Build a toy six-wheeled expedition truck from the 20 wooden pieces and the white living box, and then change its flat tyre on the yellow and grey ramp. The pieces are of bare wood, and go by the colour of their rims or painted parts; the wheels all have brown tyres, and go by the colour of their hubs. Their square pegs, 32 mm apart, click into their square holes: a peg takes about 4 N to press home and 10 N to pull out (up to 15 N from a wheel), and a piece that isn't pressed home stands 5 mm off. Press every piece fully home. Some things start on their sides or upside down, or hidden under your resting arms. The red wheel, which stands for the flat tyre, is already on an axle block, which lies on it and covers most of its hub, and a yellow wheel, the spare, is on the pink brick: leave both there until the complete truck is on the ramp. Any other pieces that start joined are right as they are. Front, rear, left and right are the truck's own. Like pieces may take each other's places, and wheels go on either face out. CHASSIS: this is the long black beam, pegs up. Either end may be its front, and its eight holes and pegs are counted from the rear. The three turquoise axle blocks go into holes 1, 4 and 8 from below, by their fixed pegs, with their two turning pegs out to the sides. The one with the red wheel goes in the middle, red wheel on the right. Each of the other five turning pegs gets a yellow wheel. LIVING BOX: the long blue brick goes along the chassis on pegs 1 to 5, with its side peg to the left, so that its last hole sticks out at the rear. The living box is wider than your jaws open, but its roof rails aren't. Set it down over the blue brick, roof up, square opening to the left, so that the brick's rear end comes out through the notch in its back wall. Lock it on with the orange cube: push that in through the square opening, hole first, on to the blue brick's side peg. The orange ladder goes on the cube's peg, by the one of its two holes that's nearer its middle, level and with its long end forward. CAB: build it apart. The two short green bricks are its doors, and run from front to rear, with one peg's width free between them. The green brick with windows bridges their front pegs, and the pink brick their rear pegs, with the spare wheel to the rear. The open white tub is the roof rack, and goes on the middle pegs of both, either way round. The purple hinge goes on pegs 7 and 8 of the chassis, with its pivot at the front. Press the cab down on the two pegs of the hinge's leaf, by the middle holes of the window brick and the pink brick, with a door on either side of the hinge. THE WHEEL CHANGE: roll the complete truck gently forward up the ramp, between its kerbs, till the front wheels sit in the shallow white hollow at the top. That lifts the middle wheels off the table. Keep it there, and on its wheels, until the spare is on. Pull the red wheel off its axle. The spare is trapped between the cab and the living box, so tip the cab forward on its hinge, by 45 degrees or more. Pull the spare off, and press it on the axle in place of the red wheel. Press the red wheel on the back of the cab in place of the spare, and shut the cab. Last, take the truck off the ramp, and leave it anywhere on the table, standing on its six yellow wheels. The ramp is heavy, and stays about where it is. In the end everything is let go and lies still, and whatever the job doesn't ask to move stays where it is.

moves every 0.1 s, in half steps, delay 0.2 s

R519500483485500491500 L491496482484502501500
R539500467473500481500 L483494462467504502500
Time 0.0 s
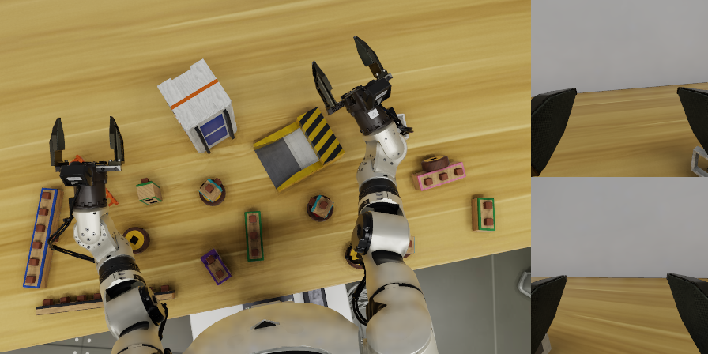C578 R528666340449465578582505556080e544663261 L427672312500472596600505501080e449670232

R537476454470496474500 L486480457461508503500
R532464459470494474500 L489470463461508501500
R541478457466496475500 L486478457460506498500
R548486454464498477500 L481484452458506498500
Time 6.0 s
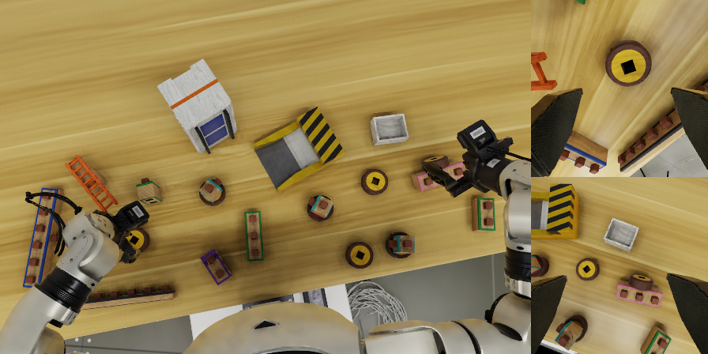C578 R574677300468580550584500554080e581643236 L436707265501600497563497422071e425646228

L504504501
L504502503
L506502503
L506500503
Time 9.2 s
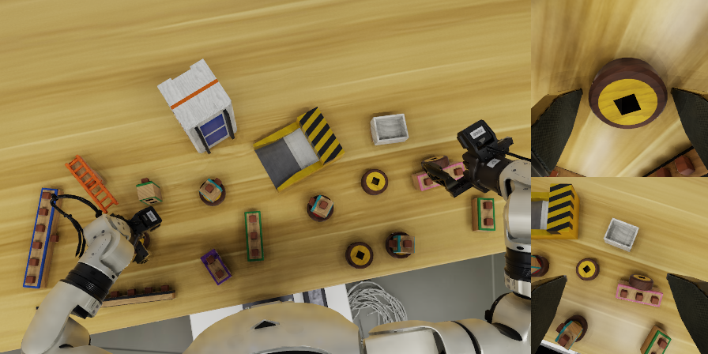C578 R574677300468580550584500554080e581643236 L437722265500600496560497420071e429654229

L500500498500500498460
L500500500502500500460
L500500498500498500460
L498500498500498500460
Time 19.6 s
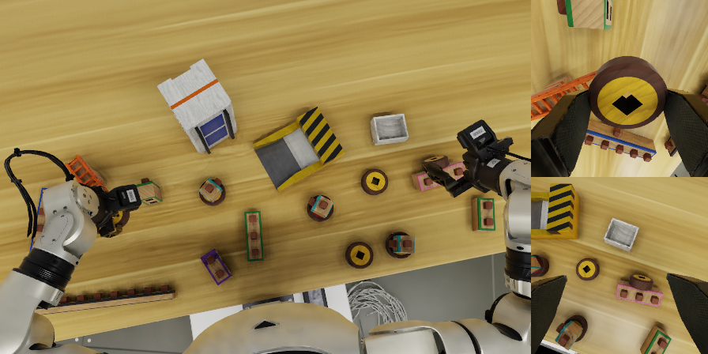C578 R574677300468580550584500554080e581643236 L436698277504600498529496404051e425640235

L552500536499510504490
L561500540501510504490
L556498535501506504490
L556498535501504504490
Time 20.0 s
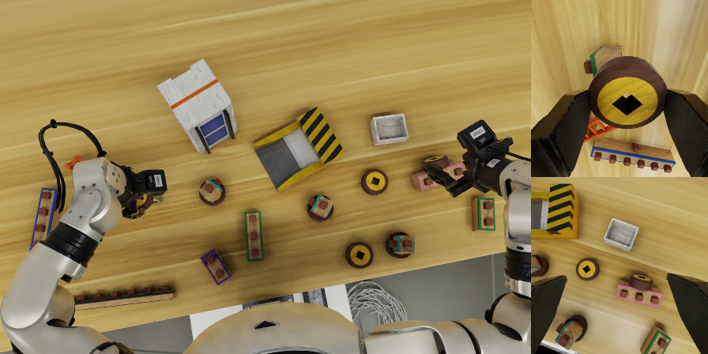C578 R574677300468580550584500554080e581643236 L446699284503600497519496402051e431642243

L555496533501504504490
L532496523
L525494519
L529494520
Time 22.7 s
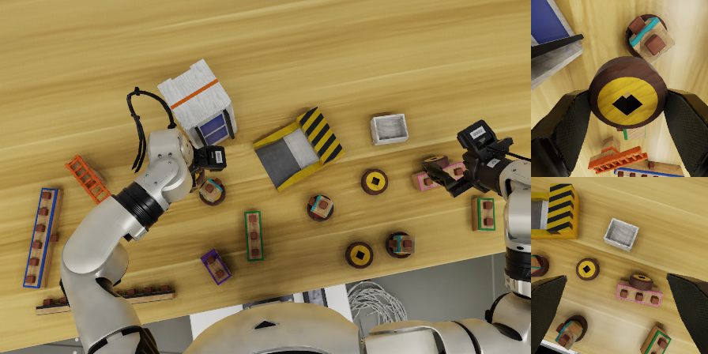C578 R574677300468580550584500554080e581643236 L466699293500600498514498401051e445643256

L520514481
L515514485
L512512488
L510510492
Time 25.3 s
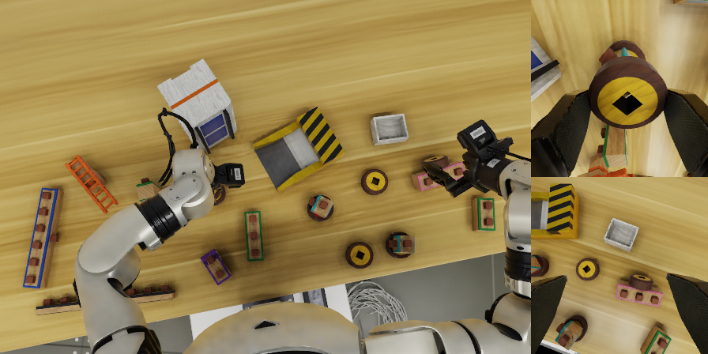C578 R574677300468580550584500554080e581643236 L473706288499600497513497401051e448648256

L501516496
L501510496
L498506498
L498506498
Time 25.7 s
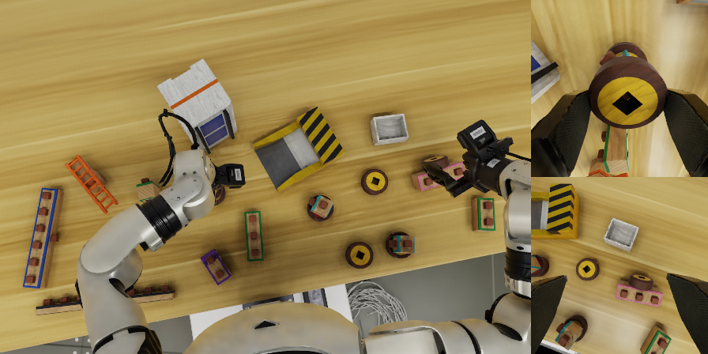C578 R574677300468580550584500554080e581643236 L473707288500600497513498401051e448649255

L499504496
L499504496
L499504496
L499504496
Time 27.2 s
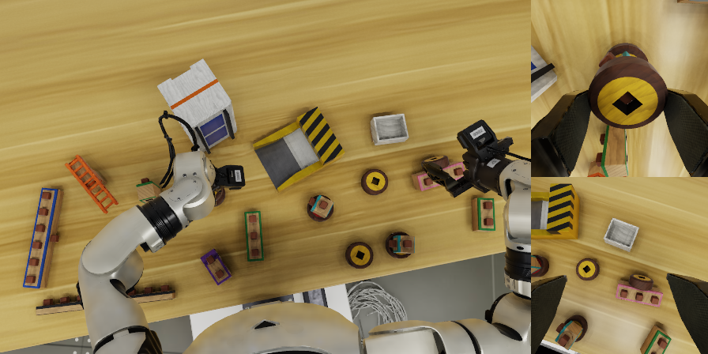C578 R574677300468580550584500554080e581643236 L473708288500600497513497401051e448650255

L501508494498500500490
L502500500500500500490
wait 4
L500502500500500500521
L502502500500500500521
L502502500500500500517
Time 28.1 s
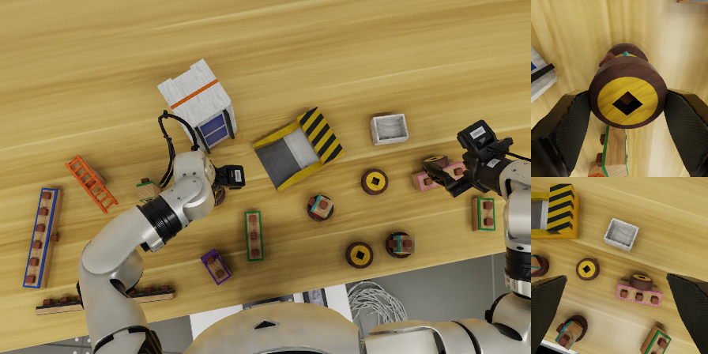C578 R574677300468580550584500554080e581643236 L473709288500600497513497401054e448650255

L503496507
L503494505
L501494504
L501496504
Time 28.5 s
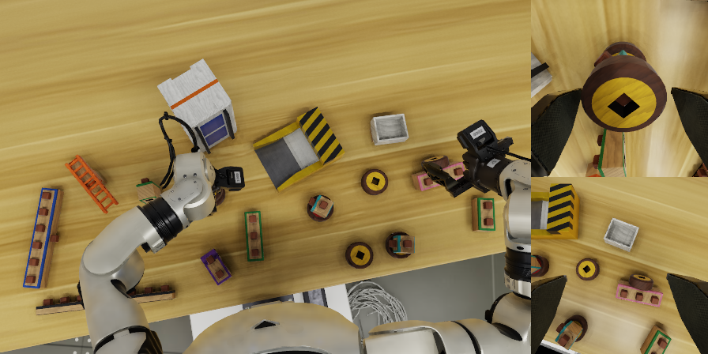C578 R574677300468580550584500554080e581643236 L473709287499600496513496401071e448650255

L502498502
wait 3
L500476500
L500454500
L497432493498496500500
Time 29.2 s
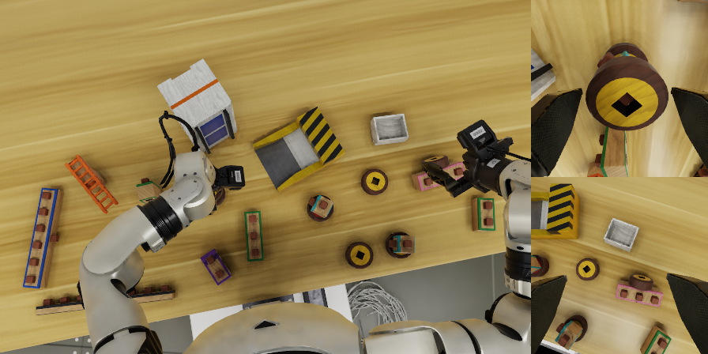C578 R574677300468580550584500554080e581643236 L473708288499600497513497401071e448649255

L494424487496492499500
L477420473491478502500
L465420461487466506500
L456428453484458507500
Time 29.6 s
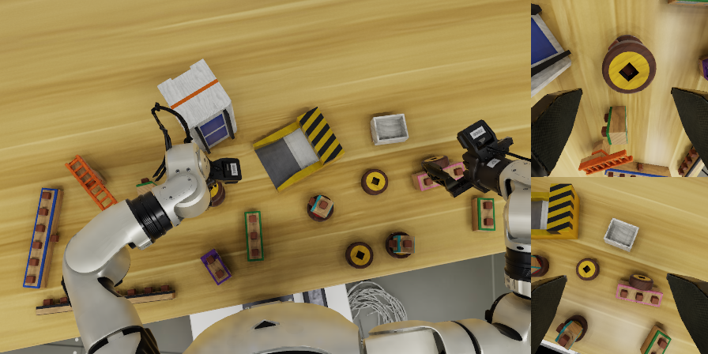C578 R574677300468580550584500554080e581643236 L471696288499600498516498401071e445642256

L454438452484456509500
L452452452484456509500
L452460454484456509500e482444488
L450470454482456509500e484438487
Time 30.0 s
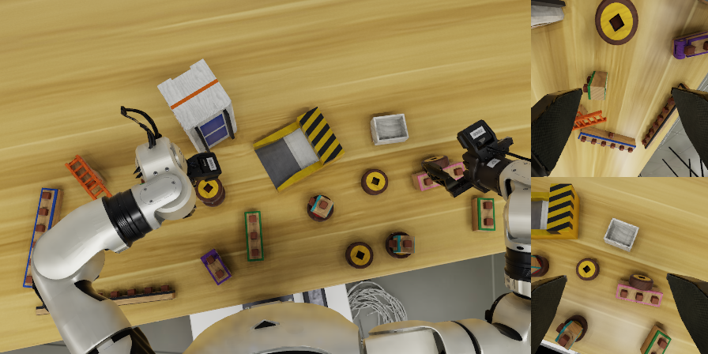C578 R574677300468580550584500554080e581643236 L463681281495599489543492410071e440630256

L450480452480454508500
L451494448478454506500
L453504446478452506500
L451514450480452508500
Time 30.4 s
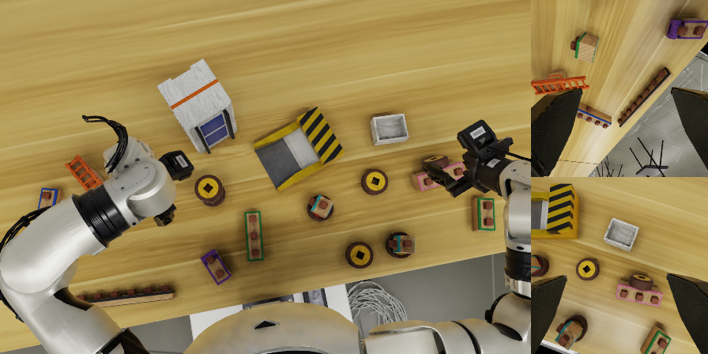C578 R574677300468580550584500554080e581643236 L455675277493598482562491422071e438621254

L453518450482452509500
L450526452482452509500
L450532452484454507500
L448544453484454509500
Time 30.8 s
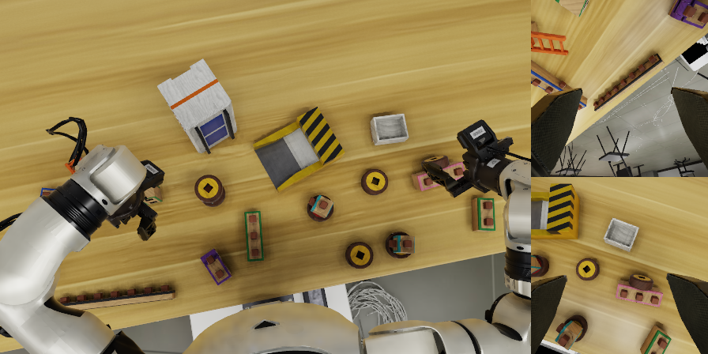C578 R574677300468580550584500554080e581643236 L446678269495595470583488446071e436617251

L450550452484454509500
L467534469491468506500
L469536472493470507500
L466548467490468508500e494518497
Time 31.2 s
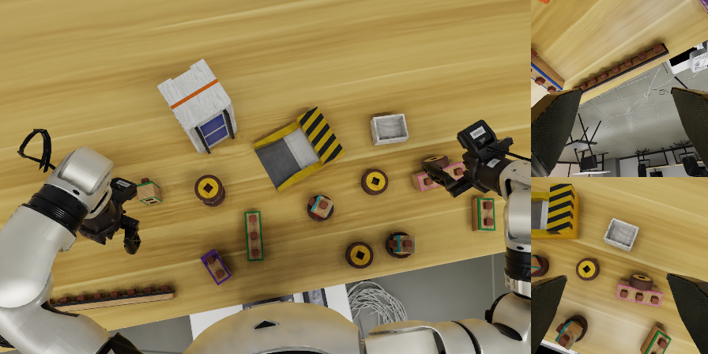C578 R574677300468580550584500554080e581643236 L438685263498592462593488466071e433621250

L470546468491470506500e498514500
L466550467493470507500
L464558463493470507500
L463560460490468508500
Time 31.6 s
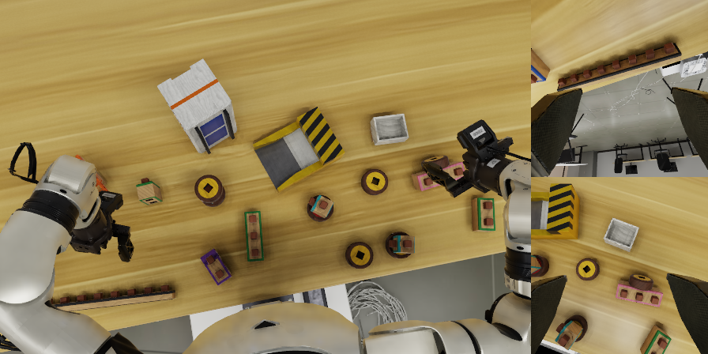C578 R574677300468580550584500554080e581643236 L433693258502590457598490484071e432626249

L472536476495480507500
L477530481497484507500
L478532477495484505500
L479534473495484505500
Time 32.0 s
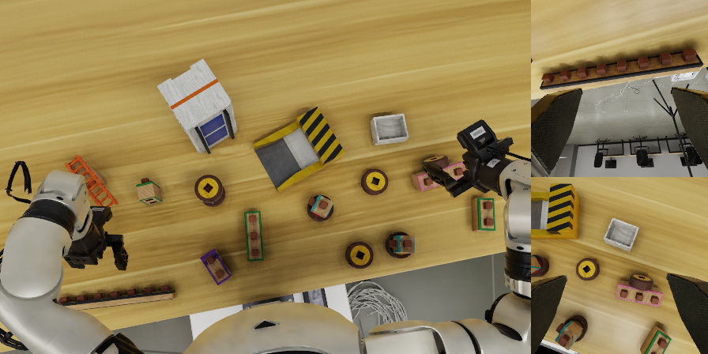C578 R574677300468580550584500554080e581643236 L429701254505589455600493497071e432631249

L477528479495486505500
L479522482495490505500
L477518481495490507500
L479514482497492507500
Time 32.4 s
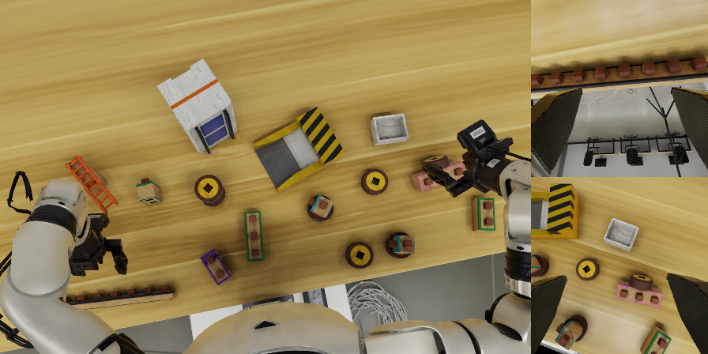C578 R574677300468580550584500554080e581643236 L427707251508588453600493505071e432635248

L481514484497492506500
L483514484497492506500
L481514482495492505500
L483510484495494505500
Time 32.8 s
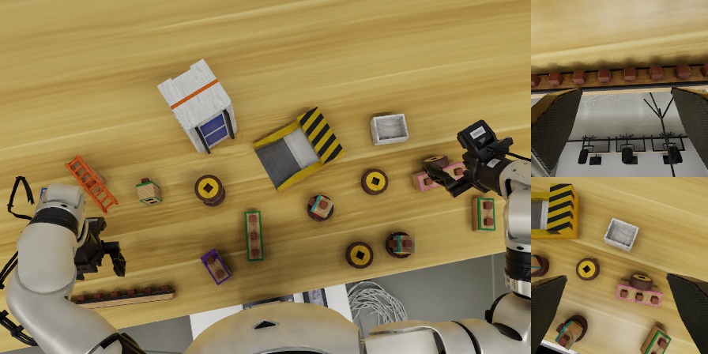C578 R574677300468580550584500554080e581643236 L426709250509588453599495509071e433637248

L484504487497498506500
L484500489497498506500
L488500488
L490502490
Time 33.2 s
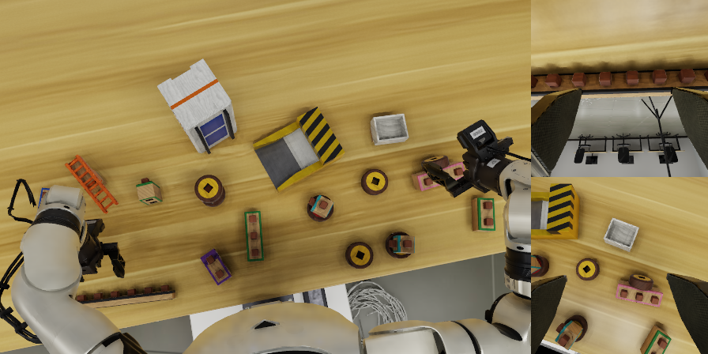C578 R574677300468580550584500554080e581643236 L425710249509588453599495511071e433639249

L490500488
L489500492
L495500495
L497500495
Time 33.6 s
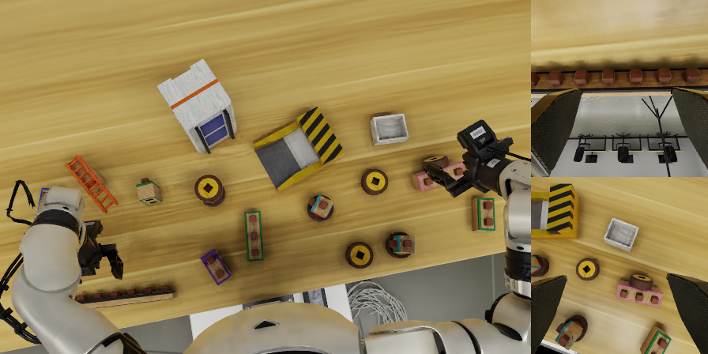C578 R574677300468580550584500554080e581643236 L424710248509587452599496512071e433639248

hold
hold
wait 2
L501516486498500500484
L501530476496500501484
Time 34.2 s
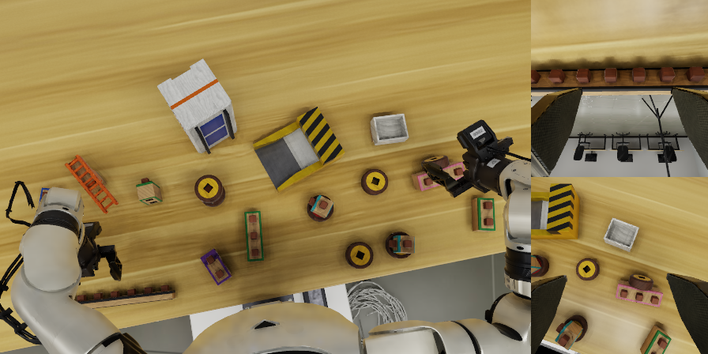C578 R574677300468580550584500554080e581643236 L424710248508587452599497512071e433639248

L500528480498500502492
L502524490
L502522492
L501518494
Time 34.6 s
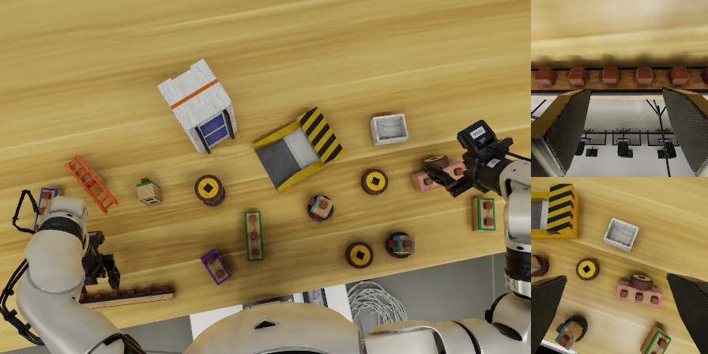C578 R574677300468580550584500554080e581643236 L424715243508586449599498512056e433642247

L500516498
L500514498
L501516496
L501516496
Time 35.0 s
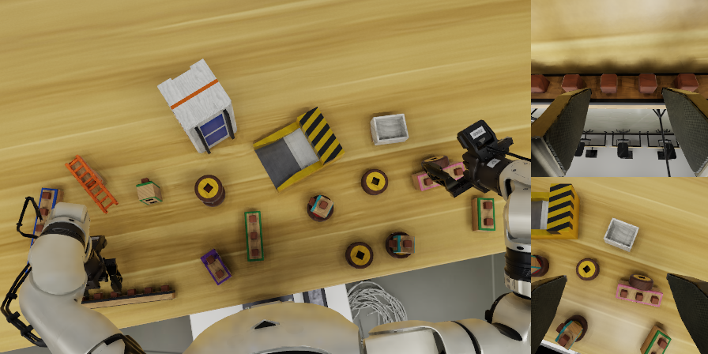C578 R574677300468580550584500554080e581643236 L424718242508586449599498512056e433644246

L501516496
L501514496
L501510496
L502506498
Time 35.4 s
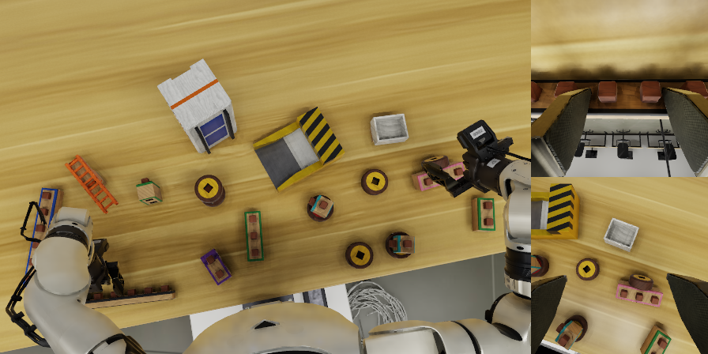C578 R574677300468580550584500554080e581643236 L424720240508586449599498512056e434646246

hold
hold
hold
hold
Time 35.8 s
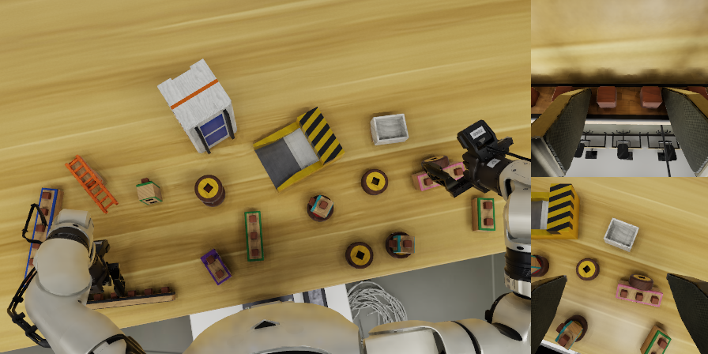C578 R574677300468580550584500554080e581643236 L424721240508586450599498512056e434646245

L500502500500500500460
L500500500500500500460
L498500500500500500460
L500500500500500500460
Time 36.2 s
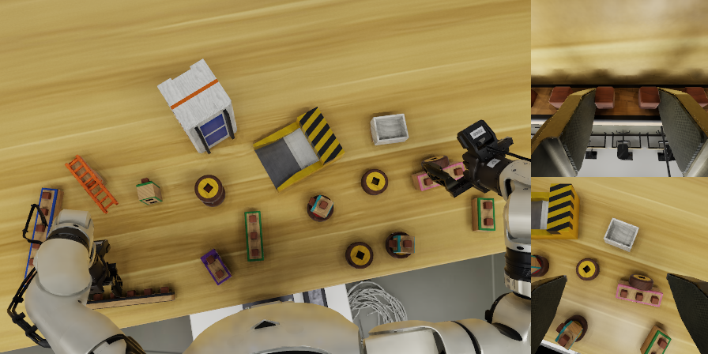C578 R574677300468580550584500554080e581643236 L424721240508586450599498512045e434646245

L498500500500500500460
hold
hold
hold
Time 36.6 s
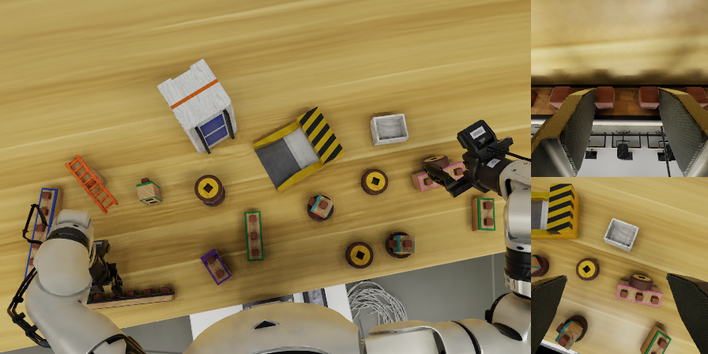C578 R574677300468580550584500554080e581643236 L424721240508586450599498512045e434646245

hold
L502472498504502501490
L507442497508502500490
L532450494523504494490
L552478492536510491490
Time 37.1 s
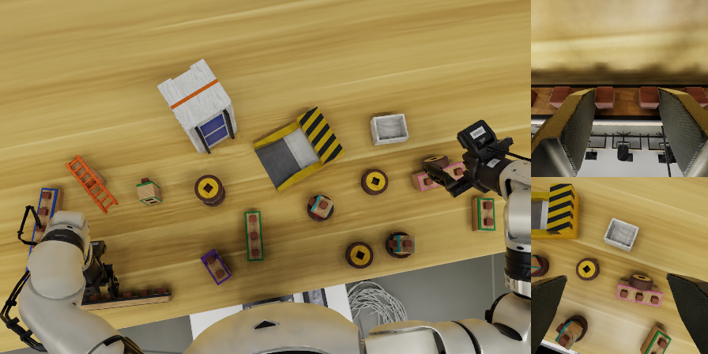C578 R574677300468580550584500554080e581643236 L422716239505588452599501513045e430642241

L559494501545510490490e461466405
L556496517551512491490
L545492533554512494490
L535490539554512496490
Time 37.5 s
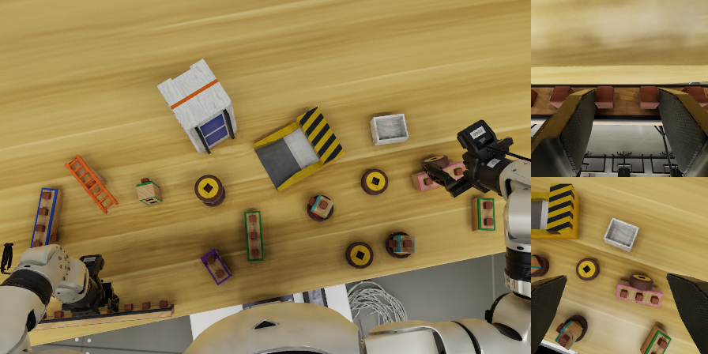C578 R574677300468580550584500554080e581643236 L428713235507595471599496510045e422633227

L531490539552512496490
L525488537552512496490
L523488541552512496490
L523488541552510494490
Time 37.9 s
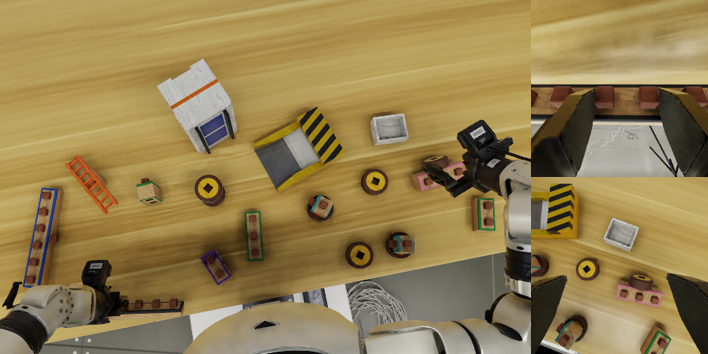C578 R574677300468580550584500554080e581643236 L431712238506600499600494502045e421627217

L518488542550510493490
L514486541550510495490
L512486543549510497490
L511486541549508497490
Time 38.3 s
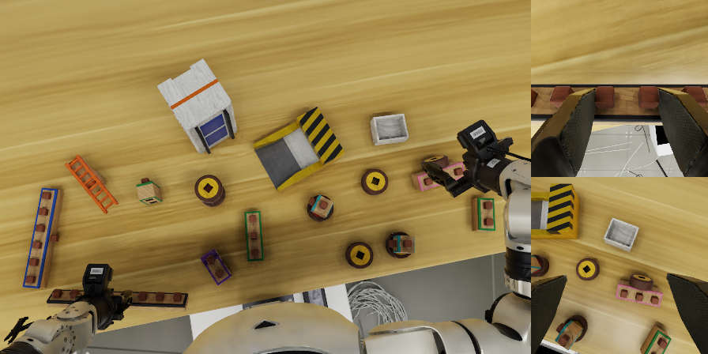C578 R574677300468580550584500554080e581643236 L433710243508597524600493496045e421625213

L507486540551508498490
L507488538552508496490
L503488535549508497490
L502488531549508497490
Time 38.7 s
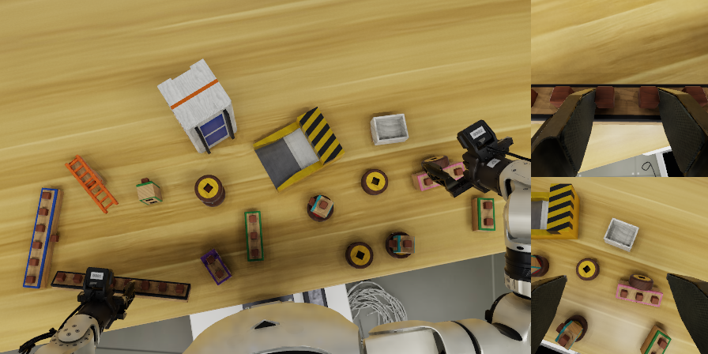C578 R574677300468580550584500554080e581643236 L434709249512584553599493488046e421629211

L501490525549508499490
L500492520549506499490
L497498516549506499490
L498504512547506501490
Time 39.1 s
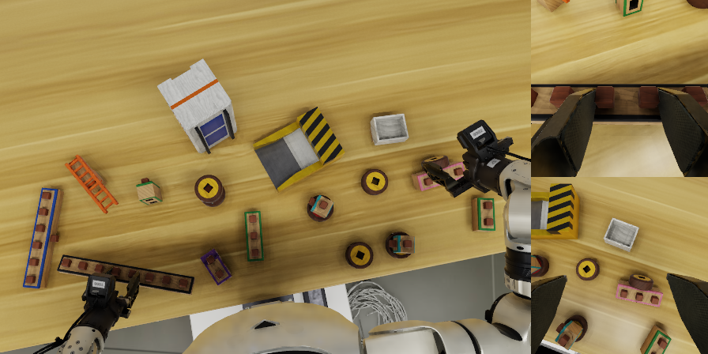C578 R574677300468580550584500554080e581643236 L436709252517566573598495481046e422639210

L492508509532502502490
L489512506516500503490
L485514503506498503490
L488518498
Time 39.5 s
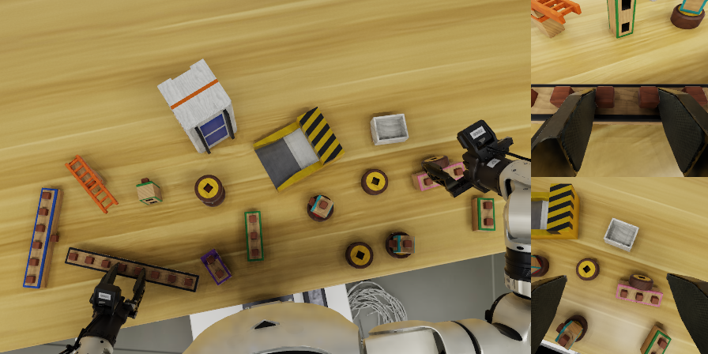C578 R574677300468580550584500554080e581643236 L437712254521549584597498477046e426651209

L491510496
L493510497
L494512497
L493510497
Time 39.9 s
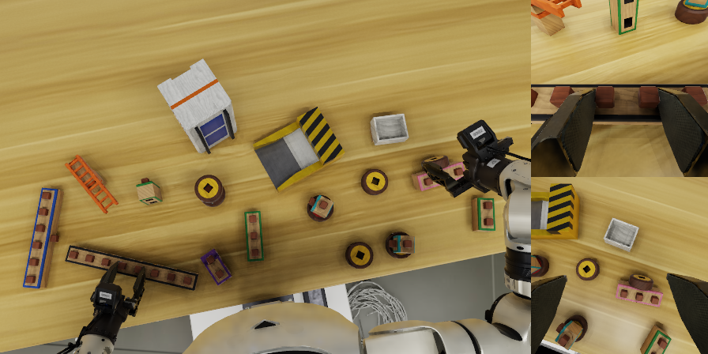C578 R574677300468580550584500554080e581643236 L437714254521549585597499477046e428654208

L491510496
L493512497
L494510497
L493504497
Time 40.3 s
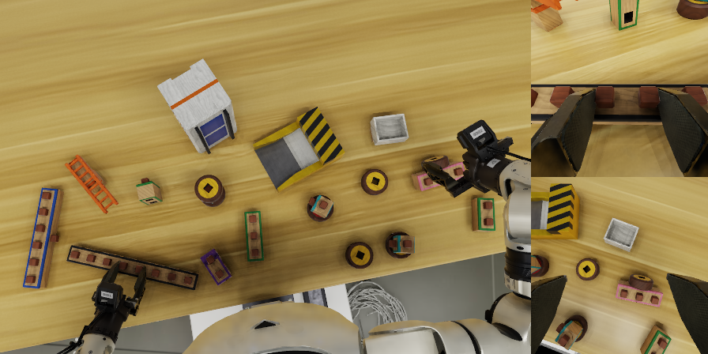C578 R574677300468580550584500554080e581643236 L437717254521549585597499477046e429656208

L493502495
L493502495
L493502495
L493502495
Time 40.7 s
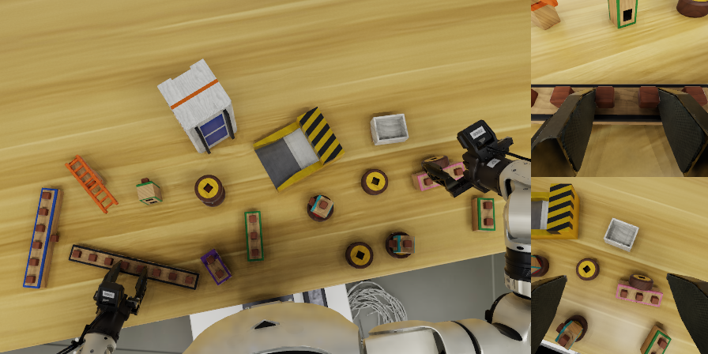C578 R574677300468580550584500554080e581643236 L437717254521548585597499476046e430657208

L495502495
L496500497
hold
hold
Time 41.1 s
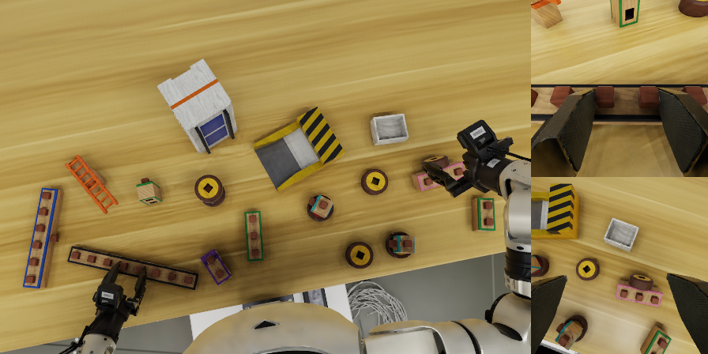C578 R574677300468580550584500554080e581643236 L436717254520548585597499477046e430657208

L498502498498500500514
L498502498498500500513
L500500500500500500511
hold
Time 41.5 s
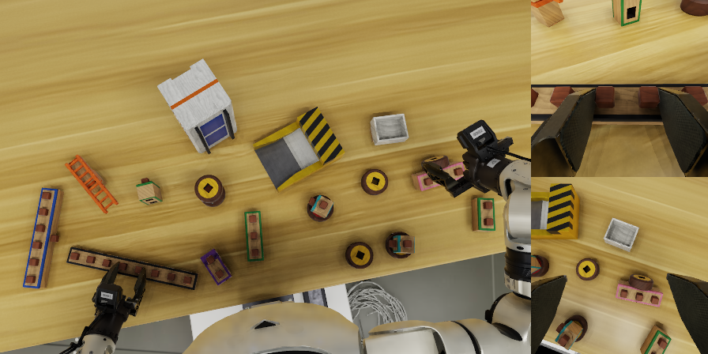C578 R574677300468580550584500554080e581643236 L436717253519549585598499478051e430657208

hold
hold
hold
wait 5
L500476500
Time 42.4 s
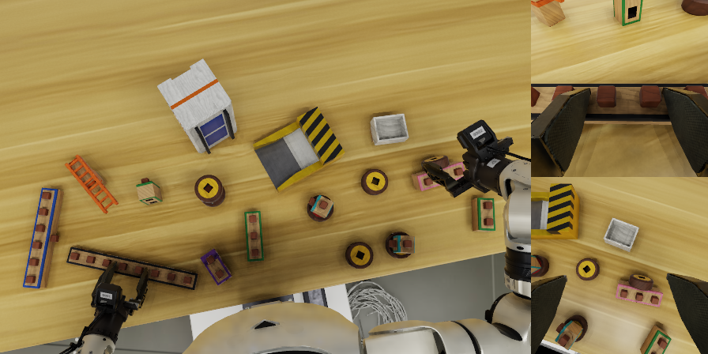C578 R574677300468580550584500554080e581643236 L436717253519549585598499478057e429655208

L500452500500498500500
L501434472
L505432442
L506440428
L506452428
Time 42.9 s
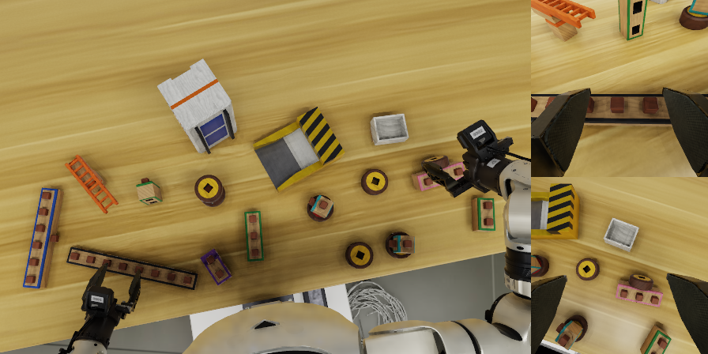C578 R574677300468580550584500554080e581643236 L434709251517549585598501479057e426649207

L505458430
L501470453
L507484463494500501500
L516498458483500503500e499468482
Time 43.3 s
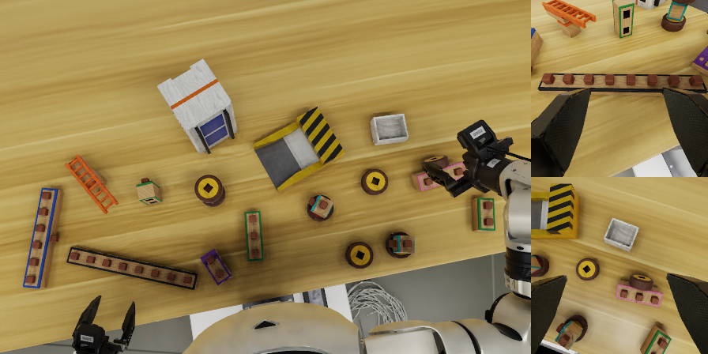C578 R574677300468580550584500554080e581643236 L435700237519549585598499479057e424641201

L520510471466502506500e492450498
L518518499462502509500
L519524520458502508500
L522534514450498507500
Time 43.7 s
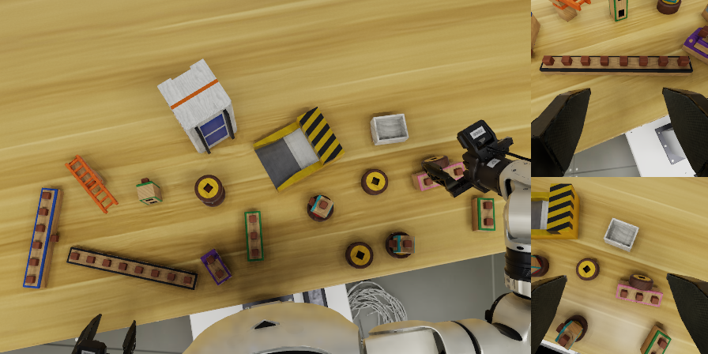C578 R574677300468580550584500554080e581643236 L437700234517561577598501478057e424635201

L519536516448498506500
L519536518446498504500
L514530521448498506500
L510526522448498506500
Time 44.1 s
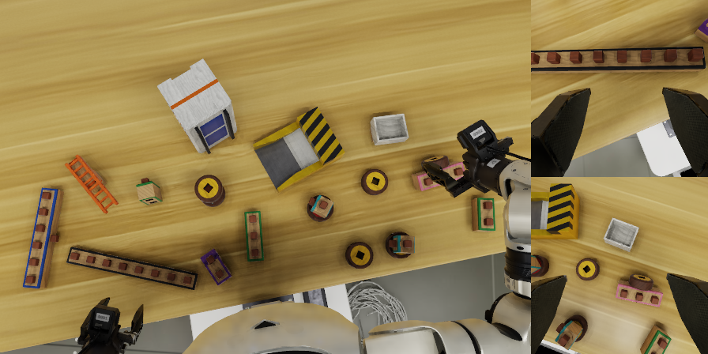C578 R574677300468580550584500554080e581643236 L439704239513578561598501478057e422627206

L506518523448498506500
L501512527448498506500
L498502522450498505500
L493496517456498506500
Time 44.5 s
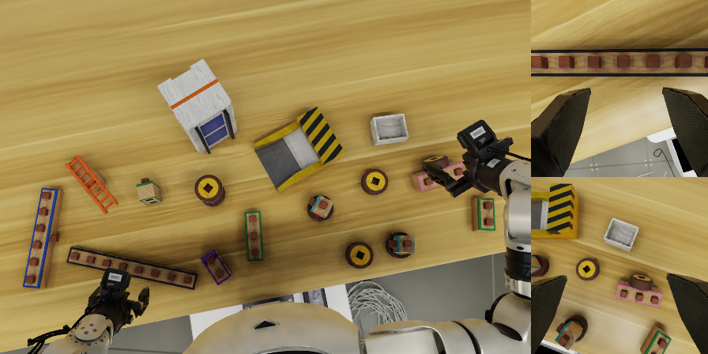C578 R574677300468580550584500554080e581643236 L440708247508594533598499479057e421627211

L486492511464498507500
L481482515462500507500
L473470521458500508500
L479476514471498505500
